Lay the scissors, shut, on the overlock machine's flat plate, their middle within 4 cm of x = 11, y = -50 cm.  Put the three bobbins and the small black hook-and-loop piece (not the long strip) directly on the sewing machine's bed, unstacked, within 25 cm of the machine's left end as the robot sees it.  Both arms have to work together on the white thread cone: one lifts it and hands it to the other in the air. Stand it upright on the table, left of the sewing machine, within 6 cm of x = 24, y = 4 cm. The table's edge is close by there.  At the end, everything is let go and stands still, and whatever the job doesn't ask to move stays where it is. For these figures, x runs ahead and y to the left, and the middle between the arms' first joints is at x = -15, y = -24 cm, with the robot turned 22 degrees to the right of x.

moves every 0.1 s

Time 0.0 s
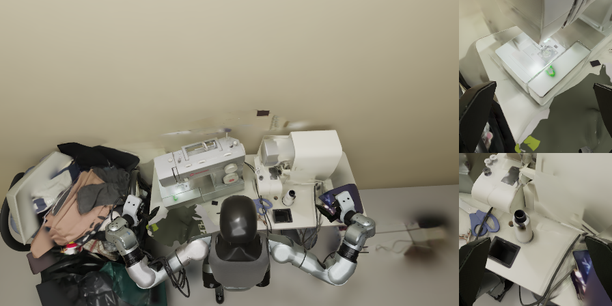C561 R604731322461558571588502547082e595721256 L430734320538556574589498455082e441724255

R495510503501500500500
R491519507502500501500
R480538513504498502500
R471550518505496502500
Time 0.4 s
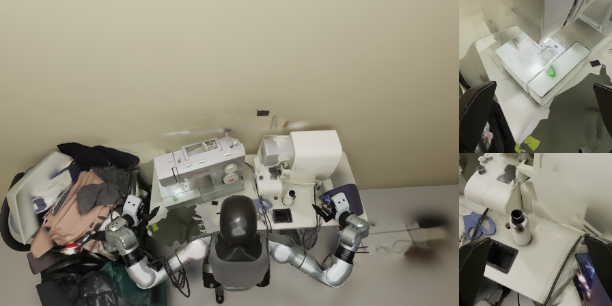C561 R601739325462555574589501545082e594726255 L430734320538556574589498455082e441724255

R466560521506496503500
R464562522506495502500
R470552518504496501500e491527501
R475542514503496500500e493519502
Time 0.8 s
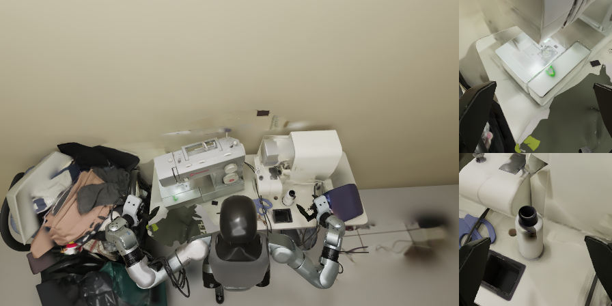C561 R591758331458548577588501547082e591738254 L430734320538556574589498455082e441724255

R484523507502497499500
R491510504
R496502501
R497499501
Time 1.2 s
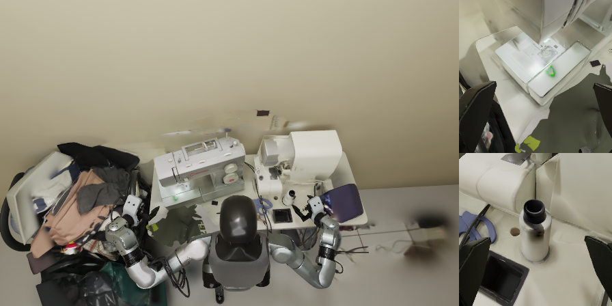C561 R589763332457548577588501548082e590740254 L430734320538556574589498455082e441724255

R497498501
R497498501
R497499501
hold
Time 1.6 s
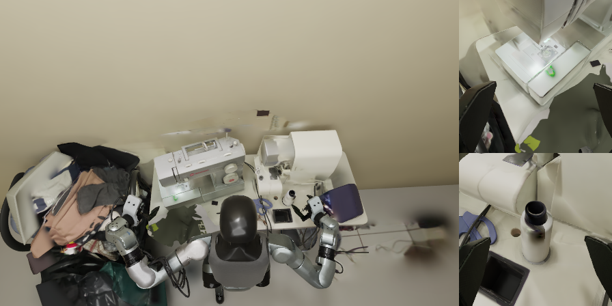C561 R588762332457547577587500549082e590741254 L430734320538556574589498455082e441724255

hold
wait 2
R497510507505499503500
R493520514510499506500
R490543521512500508500
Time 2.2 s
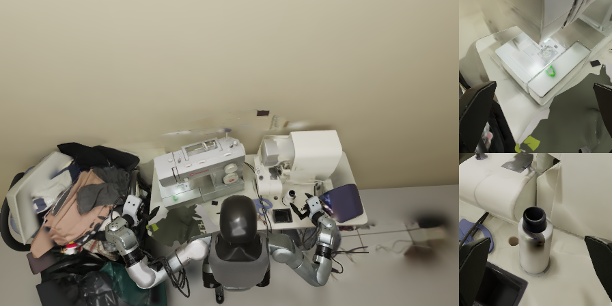C561 R587766336455538581587499549082e587746257 L430734320538556574589498455082e441724255

R487560522511500507500
R485566522508499505500
R484563519504498502500
R486545513
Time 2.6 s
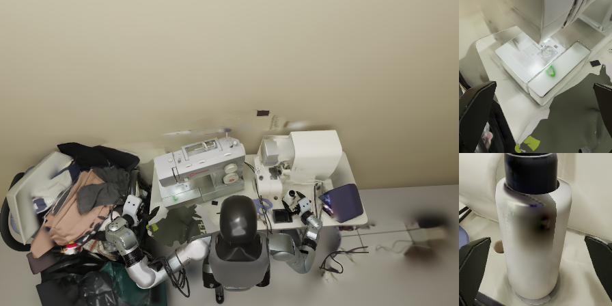C561 R583785345453526585588500548082e580758268 L430734320538556574589498455082e441724255

R489529508
R492513503499499500460
R494506502500499501460
R495502501500499501460
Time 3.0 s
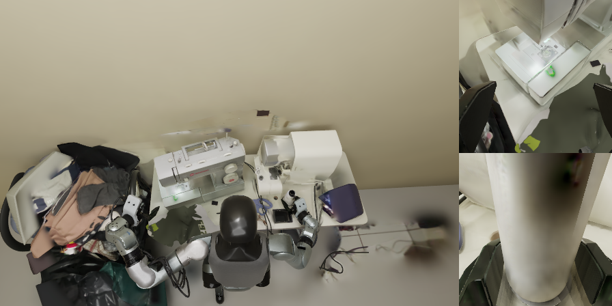C561 R581790346453527584587499549054e579760271 L430734320538556574589498455082e441724255

R496501501500499501460
R495501501499499501460
R495501501499499501460
R496501501
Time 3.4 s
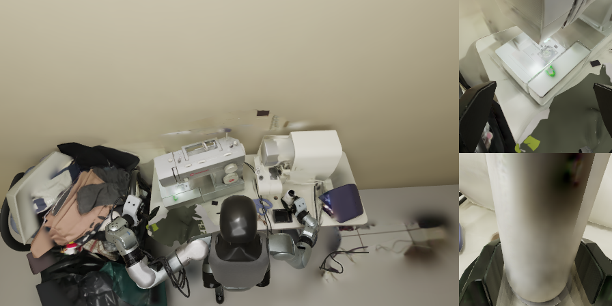C561 R581790346453527584587499549054e579760271 L430734320538556574589498455082e441724255

R498501500
hold
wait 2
R500492496
R501483493500498501490
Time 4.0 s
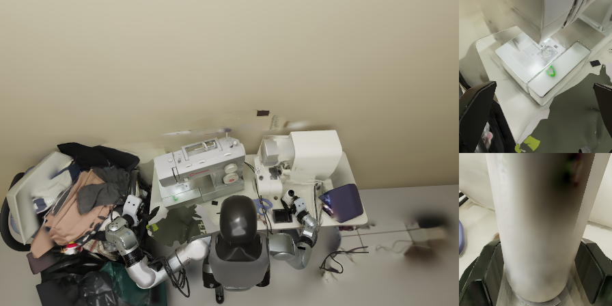C561 R580789345452528583587501550054e579760270 L430734320538556574589498455082e441724255

R494473480501490501490
R487466472503482500490
R465467470504477500490
R446471475504474500490 Le502492496
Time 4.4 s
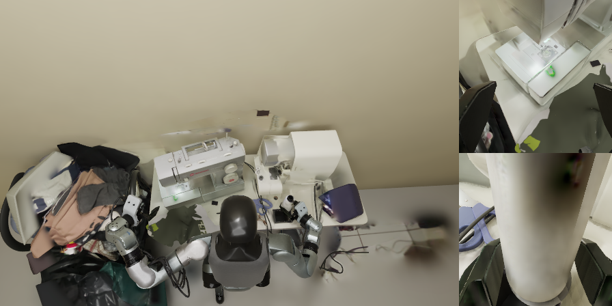C561 R573782335436529571575502566054e581756263 L430735320538556574589498455082e441724255

R430473485504477501490 L510502502503502498500e504498493
R426474492503481501490 L520504504507504497500
R425475499502485500490 L540509507512510494500
R425478501501487499490 L556515509513516492500
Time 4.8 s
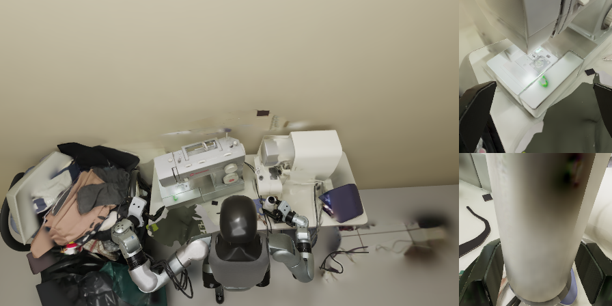C561 R548774332421527556558501581054e580756260 L437736322544546577587499450082e442728252

R424481503501489499490 L569518509512524491500
R423483504501490499490 L573520509510529491500
R423484504501491500490 L575521507507533492500
R424486503500493500490 L574522506505535493500
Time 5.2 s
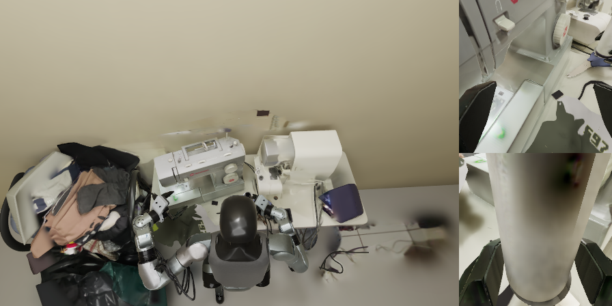C561 R522767334415525546548500588054e577761270 L462742327572530562565500424082e443738256

R427486500499495499490 L572522505502534495500
R429487499499496498490 L570523505501531496500
R446490497499497498490 L557520502499523497500
R461494496 L545517501498516499500
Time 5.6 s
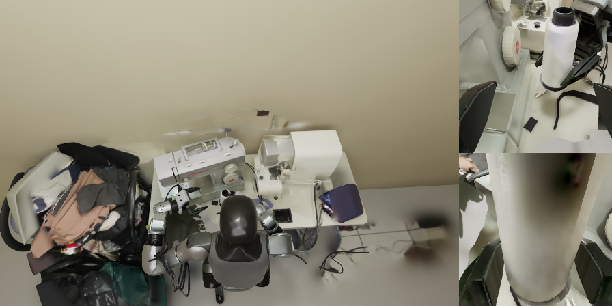C561 R499762334413527542544501590054e567766283 L483748330590525536537501407082e440741266

R481497497 L525511499498508500500
R491496499 L512506498498504500500
R498496500 L503503498
R498495501 L502501499
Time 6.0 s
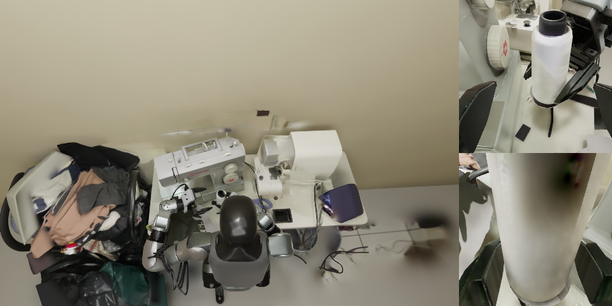C561 R497763334414529542544502590054e564766285 L488750330592525531533499405082e439741269

R498494501503500501490 L502500499
R498493501503500502490
R498494501503500502490
R498495500
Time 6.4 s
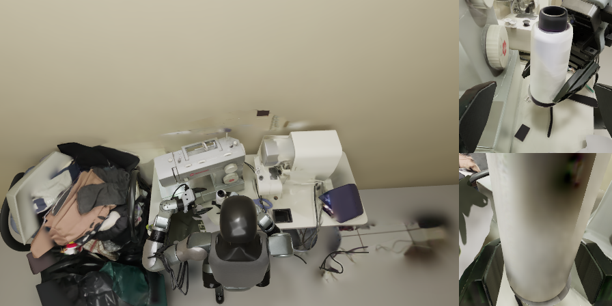C561 R496762334414527542544500590054e564766285 L488750330592526531532499405082e439741269

R499498500
hold
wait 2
L512500501
L524500502
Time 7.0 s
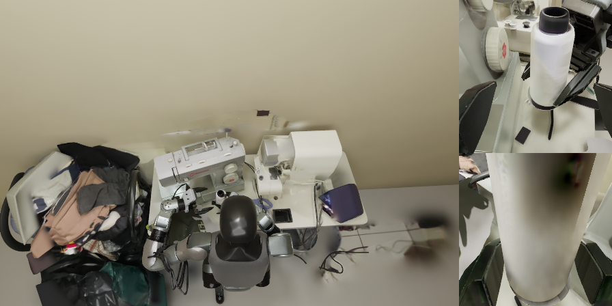C561 R496762334414527542544500590054e564766285 L490749330592525531532500405082e439741271

L538501504
L544502505
L535503504
L523506501497500500500
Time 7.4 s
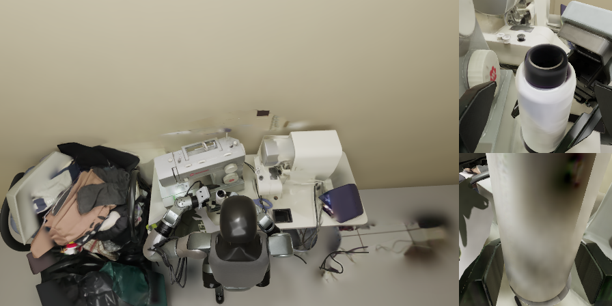C561 R496762334414527542544500590054e564766285 L503749333592525531531501405082e438742278

L510506501497499500460
L504504500498500500460
L501502500499500500460
L500501498499501500460
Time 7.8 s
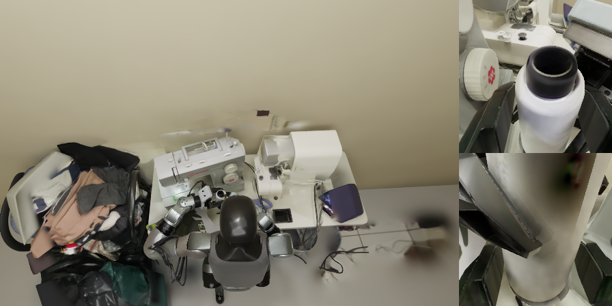C561 R496762334413527542544500590054e564766285 L504750334591525532533500406048e438742280

L501501498500501500460
L501501498500501500460
L501501498500501501460
L501501498
L500501498
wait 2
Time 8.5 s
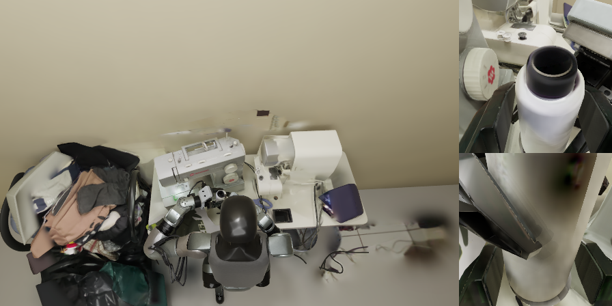C561 R496762334413527542544500590054e564766285 L504750334591526532533500406047e438742280

R501500501500500500524
R500499501500500500524
R501499501500500500520
R500501498 L498498506501497499490
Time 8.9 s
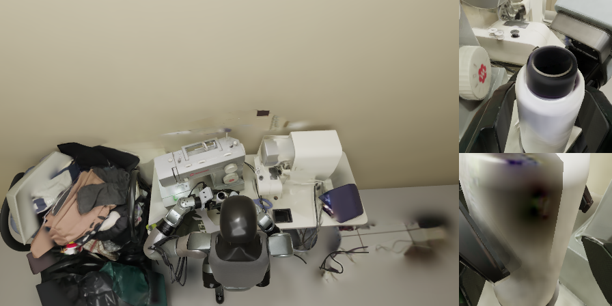C561 R496761334414526543545499590076e564766285 L505751332592527529530499405047e438742280

R500502498 L499498505
R500502498 L499498504
R500502499 L500498502
R505505497 L500498501
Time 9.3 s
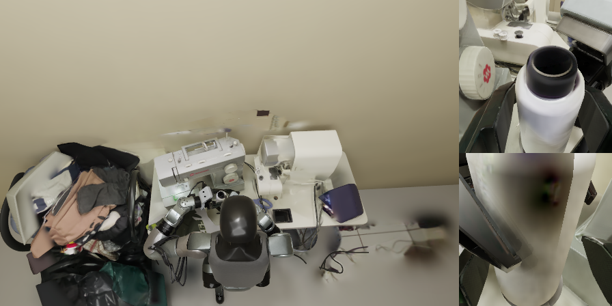C561 R496762334414527543544500590076e564766285 L505750333592526531532499405047e438742280

R510509494499499499500
R515516492498500495500
R517519492497500493500
R512522494494503488500 L493494499
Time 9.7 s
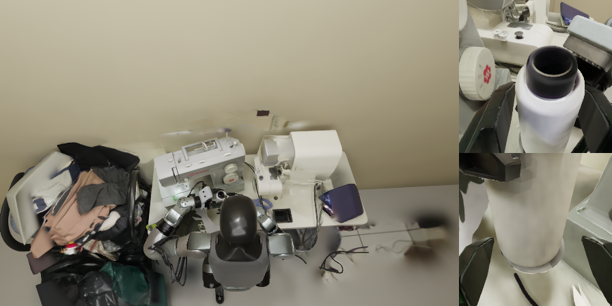C561 R501768332416535542545500590076e568765282 L505750333592526531532499405047e438742279

R508524497492505484500 L486488497
R502524501490507481460 L468481493500499500490
R500525502489508480460 L455475491501498501490
R496527504487510479460 L439474491502493501490
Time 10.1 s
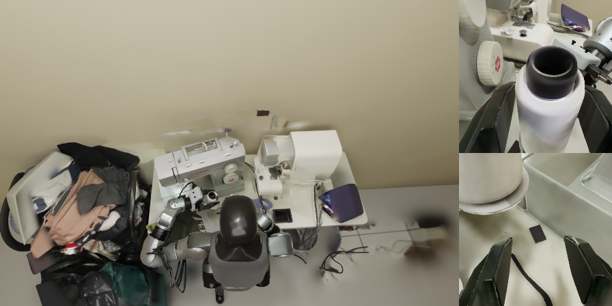C561 R501775332428554543551500586038e562765289 L493745330591526532534497406047e438739271

R495530505485511478462 L431474491503489501490
R493534507484511477474 L424482491502481501490
R492536508483511477490 L422488491502475502490
R489531504484507482500e486480538 L421496491501468502490
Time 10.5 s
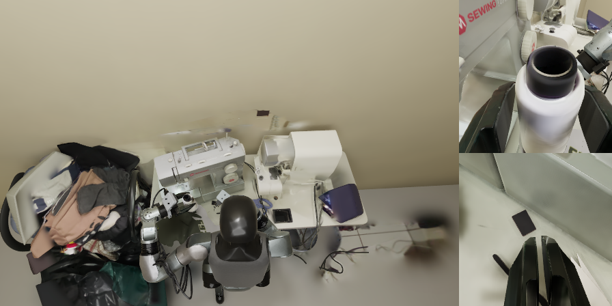C561 R498785338450575544562495579004e552763298 L468739326581524554556499417047e442740259

R487526498484505489500 L421500491501463502490
R491517497490504496500 L422509490500462502490
R495508498495502499500 L423516489499462501490
R497501499e506495507 L428529491498470502490
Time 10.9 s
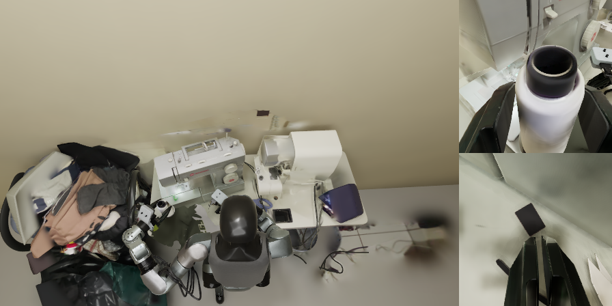C561 R496791337458583537565498576004e549760304 L441742322550523583586499449047e448743251

R498499499e507494509 L432539492498477501490
R496499497 L445550509497482501490
R495499497 L456558523496482500490e496518522
L472559541496481501490
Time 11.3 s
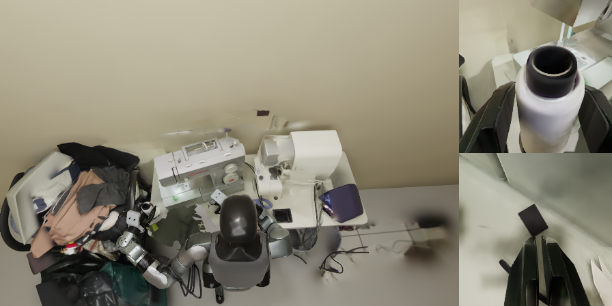C561 R495791337457583536564499577004e551759306 L422757326528522594596499472047e449750256

L481557550496479501490
Re509494508 L491552545496482501490
Re510493509 L496550534495486501490
L500539518495492502490
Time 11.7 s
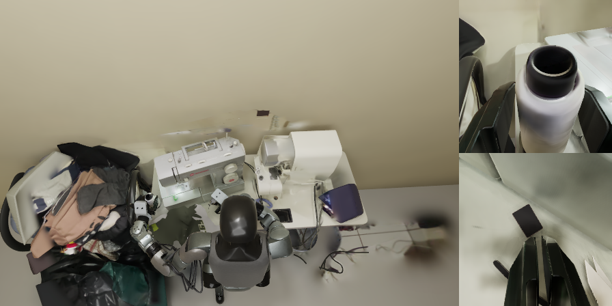C561 R496790338458583537564498577004e552757308 L418773341508523597600498493047e450757265

R497500497 L502528508496497502490
L502515501497500502490
R502500502 L502507500
R502500501 L503505499498501500514
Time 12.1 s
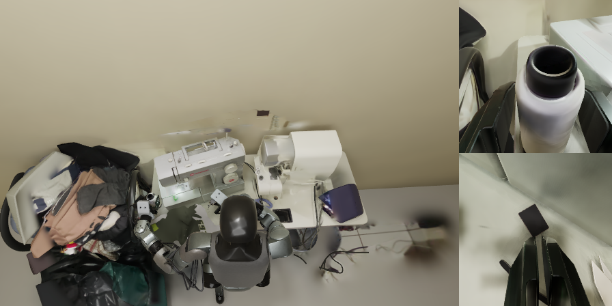C561 R495791337457583536564500577004e552757308 L418777342505524597600499495048e452759267

L503505499498501500514
L503505499498501500512
L502504499
L502502500
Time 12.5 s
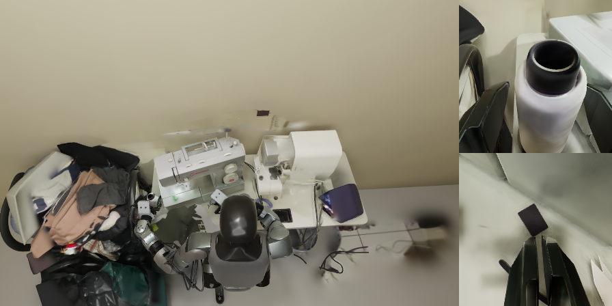C561 R495791337457583536564499577004e553757308 L419778342506525597600499495060e452759267

hold
hold
L499494491
L498488482
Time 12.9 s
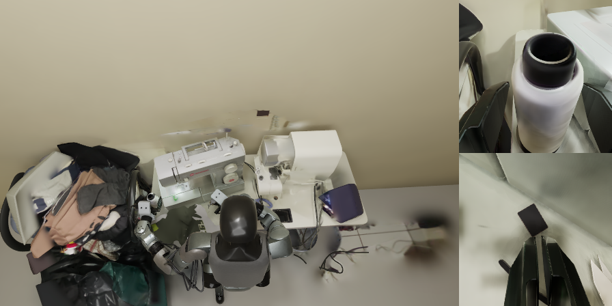C561 R496791337458583536564499577004e553757308 L419779340506527596600500494060e452758265

Re505496505 L494472470499500500500
Re506495506 L492459463498500500500
L492457469497500500500
R499501498 L492458479498500500500
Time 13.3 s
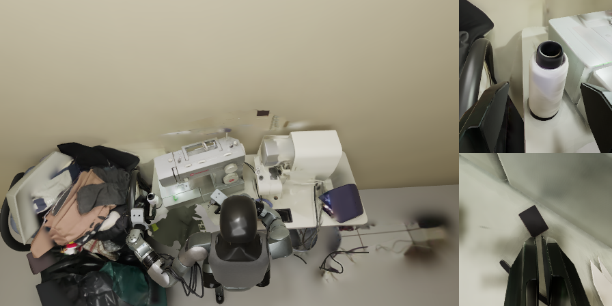C561 R495790337457583537564499577004e554756310 L417768329506533594600500494060e451752256

L495473491
L496485496
L498494499
L498496499
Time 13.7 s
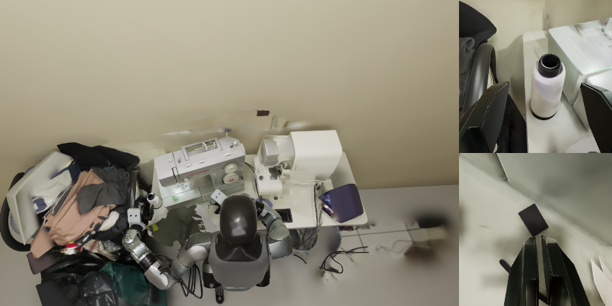C561 R495790337457583536564500577004e554756310 L416764327506534594600499494060e449749254

L498496499
L497497499
L498498499
L498499499
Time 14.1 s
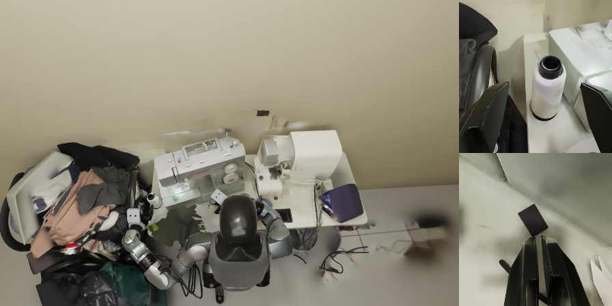C561 R495790337457583536564499577004e554756310 L416763327506533594600499494060e449749254

hold
hold
hold
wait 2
R492507505500504500500
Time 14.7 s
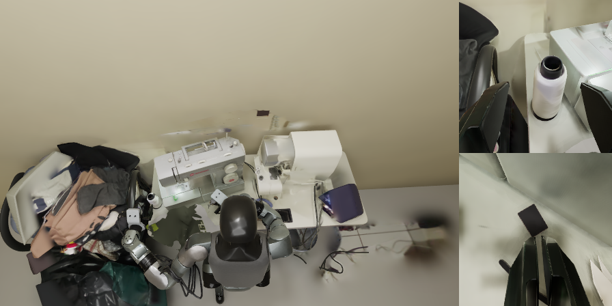C561 R495791337457583536565500576004e553756310 L415763327505533594600499494060e449749254

R484513510500509500500
R485516511501508500500
R493516509502506499500
R498510505502502499500
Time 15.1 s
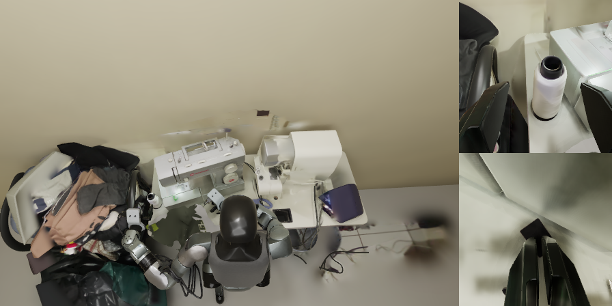C561 R491795340460583540570500571004e549756309 L415763327505533594600499494060e449749254

R499505503
R502505500
R502504499
R503504499
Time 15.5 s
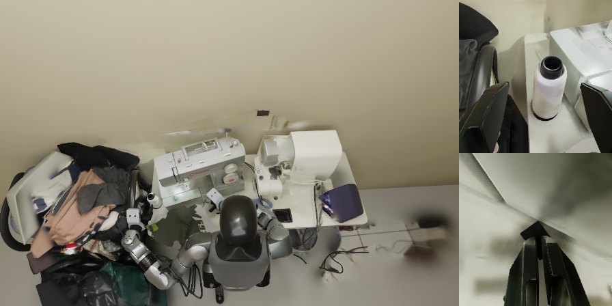C561 R490795340459582540571500571004e549756309 L415763327505533594600499494060e449749254

R503505499
R503504499
R503504499
R504505492
R504505485
R504505479
R503505477
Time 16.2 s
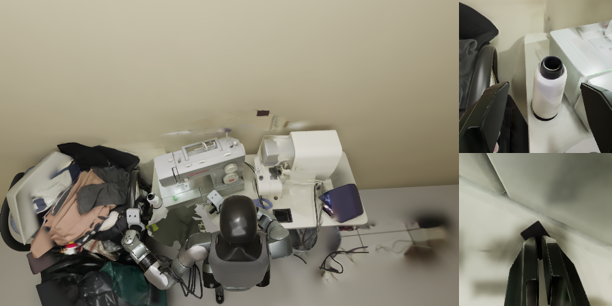C561 R491795338460581543572499569004e550758307 L415763327505533594600499494060e449749254

R502505481498498498500
R501505487498498499500
R501496491498498499500
R501487492498498499500
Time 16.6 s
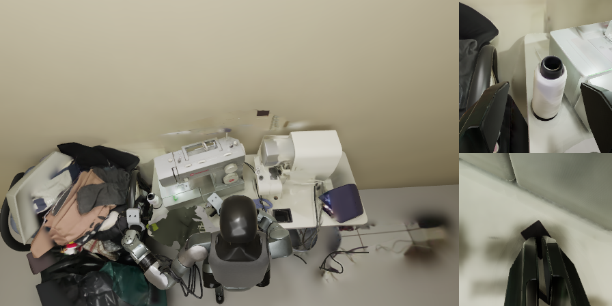C561 R492794334461582542571498570004e550758306 L415763327505533594600499494060e449749254

R501488494499489500531
R500490497500481502531
R501495497501473503520
R500496495501469503500
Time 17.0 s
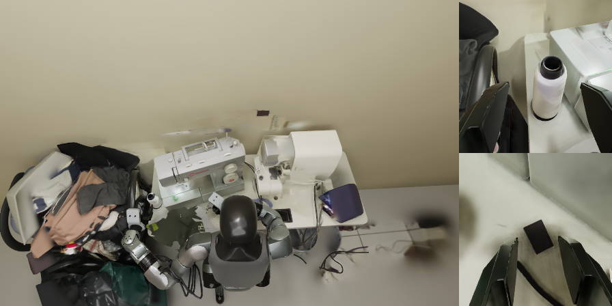C561 R492791334452582531554500584034e555754311 L415763327505533594600499494060e449749254

R500496496502470503500
R498496496502471504500
R498498497501482503500
R498499499501492502500
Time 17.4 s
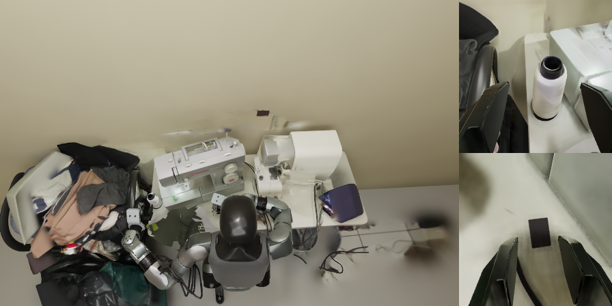C561 R493791333442580517528500596034e561747316 L415763327505533594600499494060e449749254

R497499500
R499499502
R499499503
R499498503
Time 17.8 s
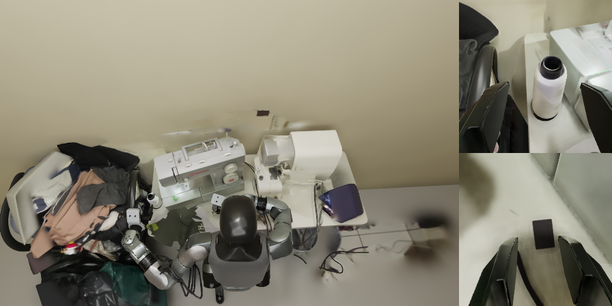C561 R493791332442580516527500596034e561747316 L415763327505533594600499494060e449749254

R499499502
R500499502
hold
hold
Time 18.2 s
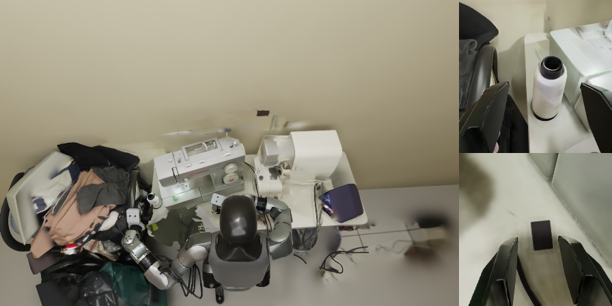C561 R492791333442579517528500596034e560747316 L415763327505533594600499494060e449749254

hold
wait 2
R498508502
R497515505
R498518506
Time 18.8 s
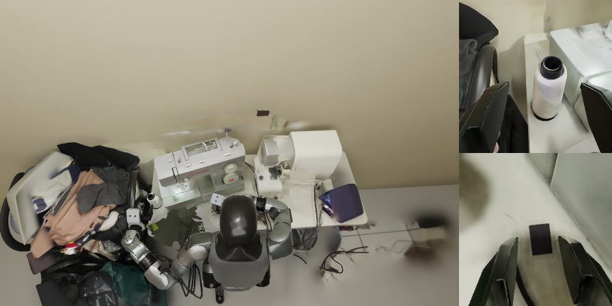C561 R491793334441579517528500596034e560748316 L415763327505533594600499494060e449749254

R500517504
R500510501500500499479
R501506500500500499479
R502504499500499499488
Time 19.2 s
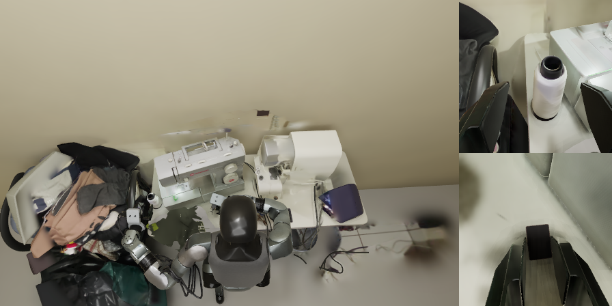C561 R491795335441579517528500596020e559748316 L415763327505533594600499494060e449749254

R502504499500499499494
R502503498500499498494
R502503499499500498494
R503503499499500498504
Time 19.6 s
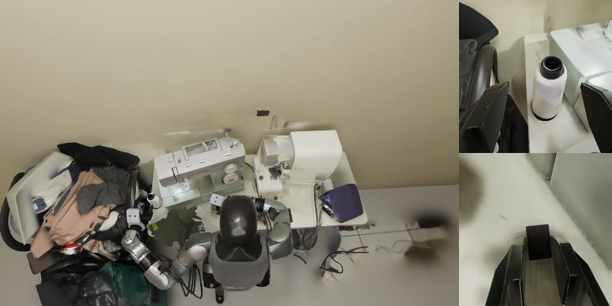C561 R491795334440578517527499596020e559748316 L415763327505533594600499494060e449749254

R503503499
R502503499
R502503499
R502503499
R502503499
R502502499
R502502499
R501492499500500500500
R499481499500500502500
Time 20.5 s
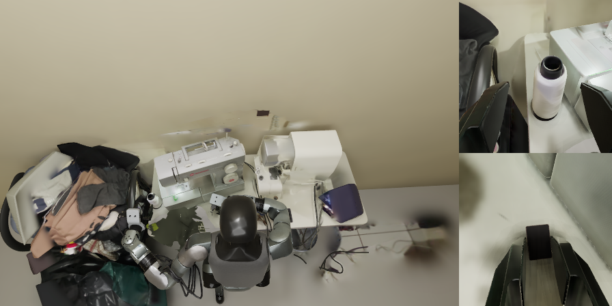C561 R491795334442580517527499596020e559748316 L415763327505533594600499494060e449749254

R488459495503501513500
R474439494507502525500
R468432493508502528500
R467431496508502526500
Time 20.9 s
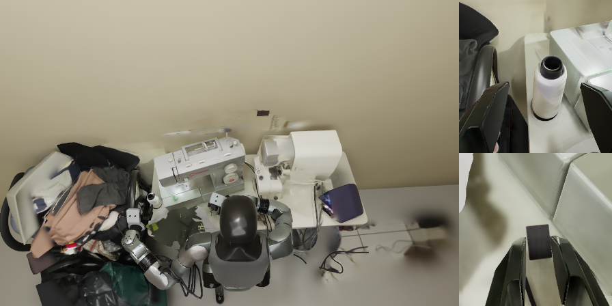C561 R485779332427565522529499596020e561749315 L415763327505533594600499494060e449749254

R459447513506502519500
R450461525504500514500e462493510
R452483533503501508500e459491509
R462498535502502504500
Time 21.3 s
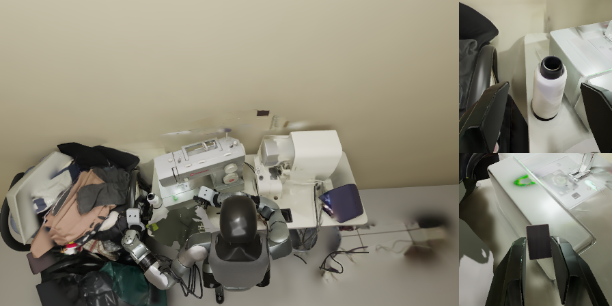C561 R469768337418553524528501596020e550747317 L415763327505533594600499494060e449749254

R477506526502502502500
R485507516
R493502508
R496499504
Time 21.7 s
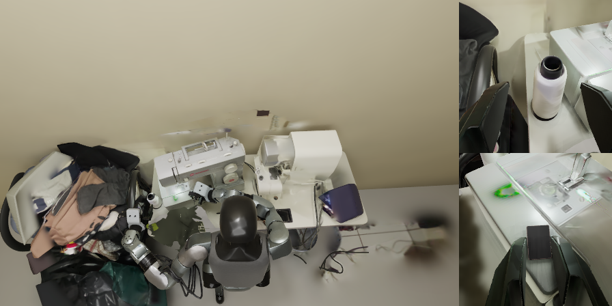C561 R464771342418552524529501596020e545746317 L415763327505533594600499494060e449749254

R498497502
R498497502
R499497502
R499497502
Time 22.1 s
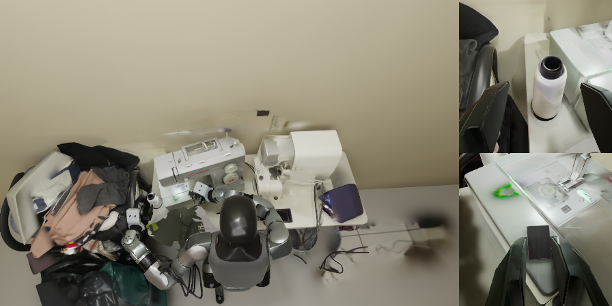C561 R464771342418552525529501596020e545746317 L415763327505533594600499494060e449749254

R499497501
R499497501
R499497500
R499497500
